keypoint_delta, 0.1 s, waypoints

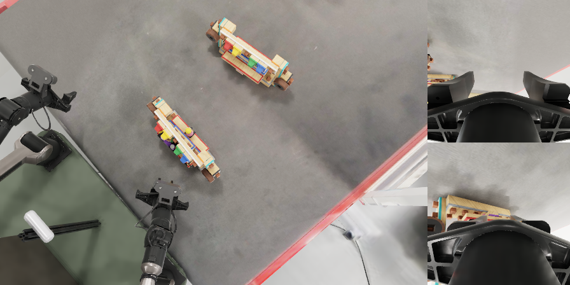R -155 1362 60, -4 74 67, -96 -22 19, 33. L -474 1284 354, 32 79 52, -85 0 53, 84. Camera 1498, 0 99 14, 100 0 0

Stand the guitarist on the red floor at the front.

R517497483499522468492519476 L500500500504500498496499502
